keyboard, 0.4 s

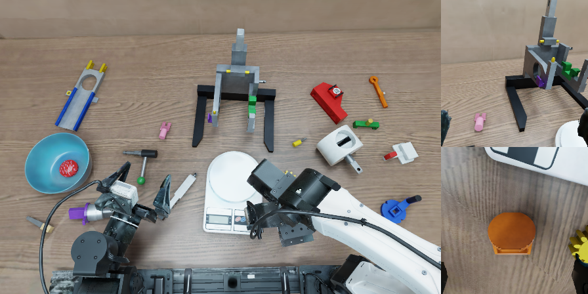R 147 695 85, 10 100 -1, -18 3 98, 81. L -165 595 163, 32 6 94, 95 -7 -32, 90. Camera 792, -1 94 35, 100 1 0

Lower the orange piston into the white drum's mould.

-
